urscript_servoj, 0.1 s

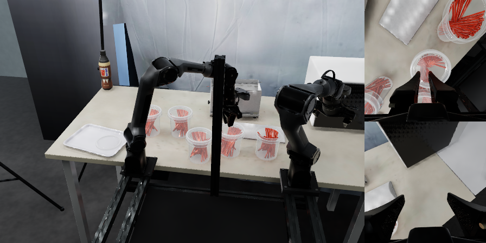R joints -35 55 -34 4 40 -6, 200 -428 193, 49 -30 -81, -52 -85 0, 100. L joints -59 109 -86 -3 68 -1, 198 -40 140, 4 -9 -100, -83 -56 2, 20. Camera -966 -34 836, 85 14 -52, 16 -99 0
servoj([-0.6128, 0.9642, -0.5899, 0.0700, 0.6952, -0.1073]) # right
rq_move(0) # right
servoj([-1.0374, 1.8989, -1.5069, -0.0483, 1.1906, -0.0220]) # left
rq_move(204) # left

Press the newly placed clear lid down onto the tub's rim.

servoj([-1.0870, 1.9001, -1.5251, -0.0369, 1.2047, -0.0862]) # left
